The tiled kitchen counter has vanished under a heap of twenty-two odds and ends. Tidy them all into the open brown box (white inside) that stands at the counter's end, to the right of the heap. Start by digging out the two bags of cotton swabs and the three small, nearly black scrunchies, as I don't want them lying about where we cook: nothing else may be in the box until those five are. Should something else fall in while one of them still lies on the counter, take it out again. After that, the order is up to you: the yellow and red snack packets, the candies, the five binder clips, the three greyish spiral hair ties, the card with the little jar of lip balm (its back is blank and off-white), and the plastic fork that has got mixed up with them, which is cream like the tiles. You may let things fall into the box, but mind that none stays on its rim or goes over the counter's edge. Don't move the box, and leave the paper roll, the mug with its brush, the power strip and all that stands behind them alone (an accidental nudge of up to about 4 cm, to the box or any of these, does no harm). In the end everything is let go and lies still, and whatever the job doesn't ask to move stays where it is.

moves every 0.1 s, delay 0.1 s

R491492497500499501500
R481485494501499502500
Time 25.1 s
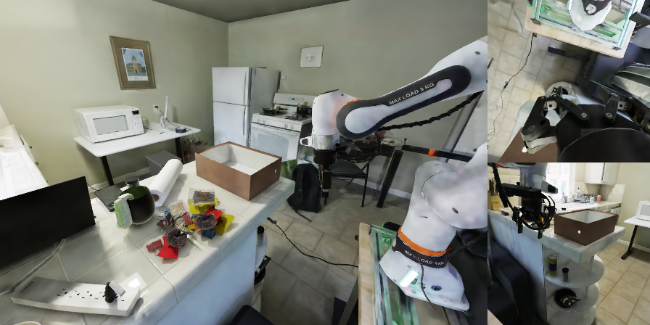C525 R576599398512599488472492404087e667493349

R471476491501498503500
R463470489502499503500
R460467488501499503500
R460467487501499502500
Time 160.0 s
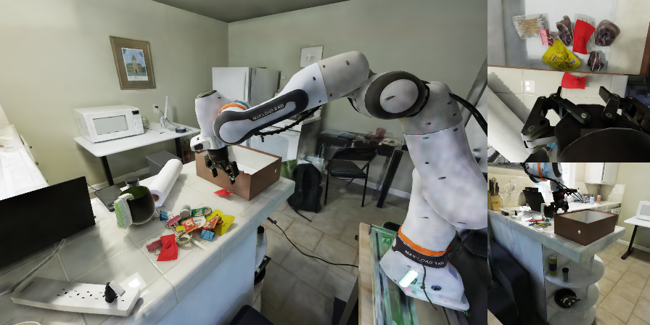C525 R483602420515597519580499440088e589512380

R505541517503503498500
R504539515
R501537511
R500530508
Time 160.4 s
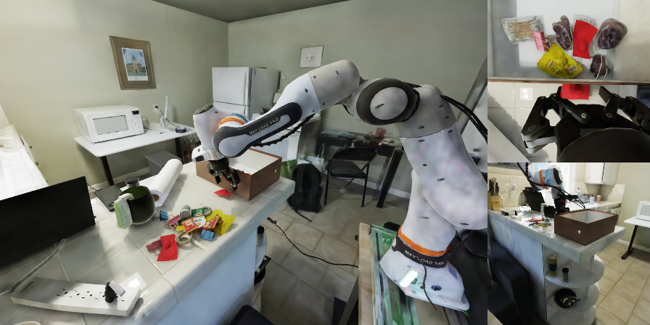C525 R486612424520595522578498438088e585515380

R500525505
R495517506500500503500
R491512507500500503500
R483509508500498503500
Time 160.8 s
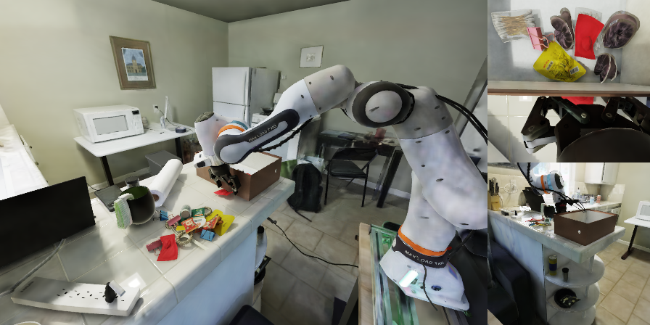C525 R487617426521595522578498437088e584517381

R477508508500496503500
R469508507500490503500
R464509504499484502500
R460509500499479502500
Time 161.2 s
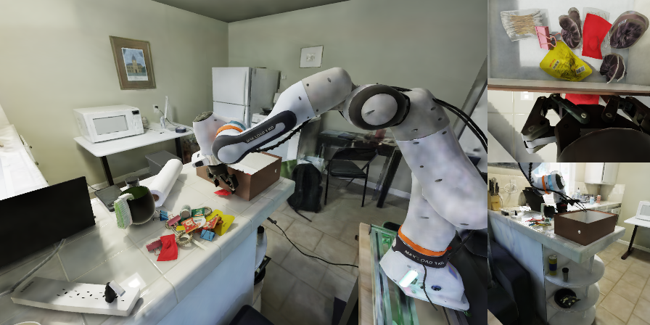C525 R483617428519595524580499441088e583519382

R458509497499477502500
R458509495499475502500
R457509494499475502500
R459509493499475502500
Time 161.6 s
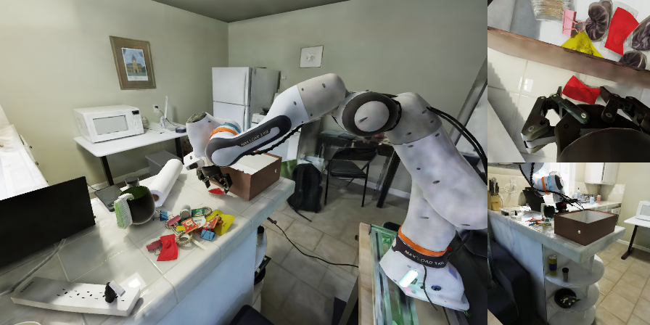C525 R474617427514595527591498459088e579523382

R460509492499476502500
R465509493499481502500
R470508494498485503500
R478499496498490503500
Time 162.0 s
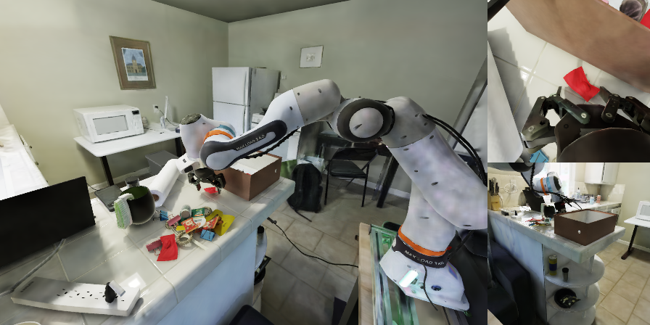C525 R466617424509595529597498478088e576527382

R484490497499493503500
R488485497498502503500
R492483496497509502500
R495486495495517502500
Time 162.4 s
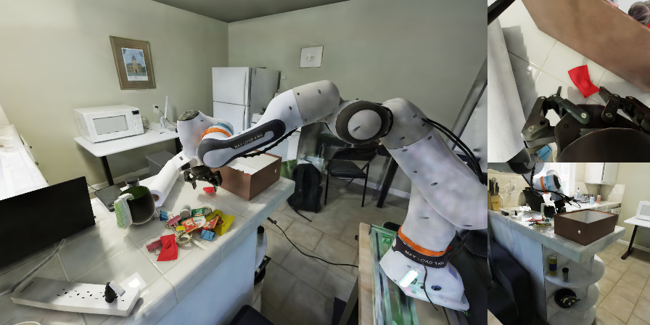C525 R463614424506595529598500481088e575529382

R495490493494522502500
R494495493493524503500
R493499494493525503500
R492501495494526504476
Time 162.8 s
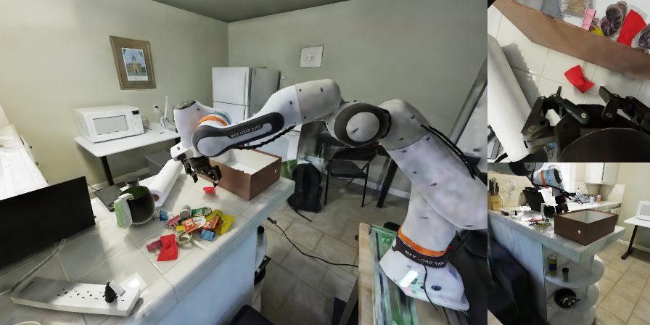C525 R464607423510596524592500461088e575530382

R492501495494526505476
R492501494495526506479
R493500494495526506489
R494499494495526506500
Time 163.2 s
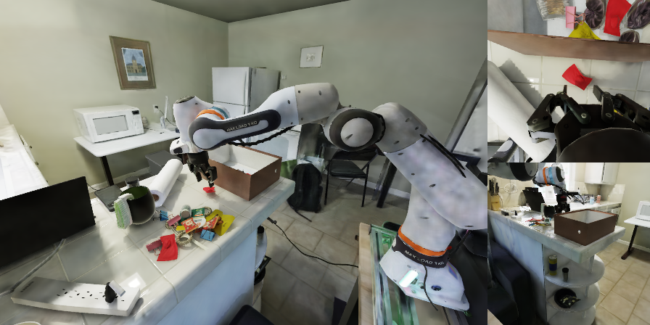C525 R463606423511598518579502438064e573533382

R495498494495526506500
R495498494495526505500
R496498494494526505500
R497497494494526505500
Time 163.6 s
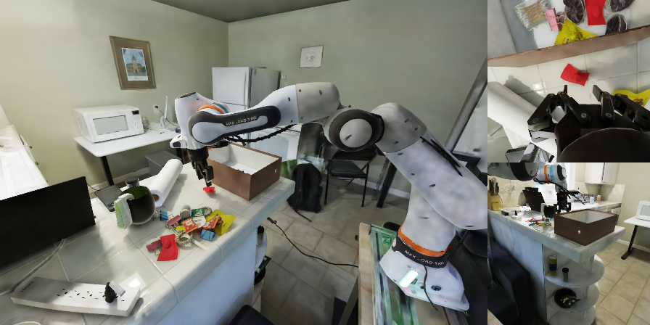C525 R463603422510599512560504420063e573533383

R497498495494527504500
R499497495495527503500
R499496495495527503500
R499496494495527504500
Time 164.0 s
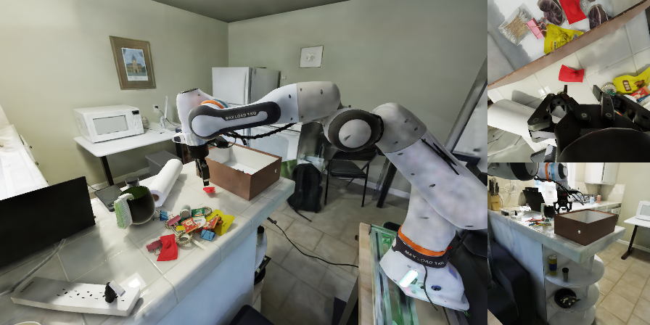C525 R463601420509599507537503407063e573533383

R499495494496527504500
R500494494496526504500
R501492493497526505500
R502492492498526505500
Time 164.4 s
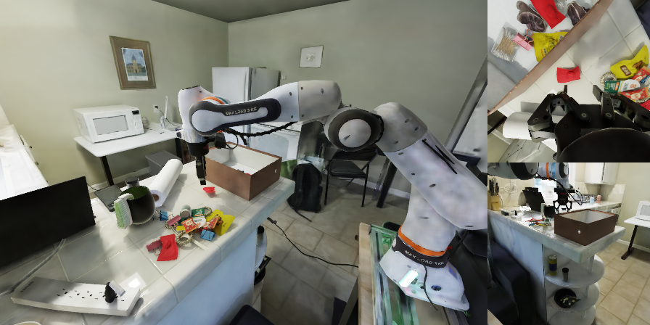C525 R462599419507600502511502401063e574532383

R504492491498527506500
R504496493499519505500
R505499494499512503500
R505502496499506502500
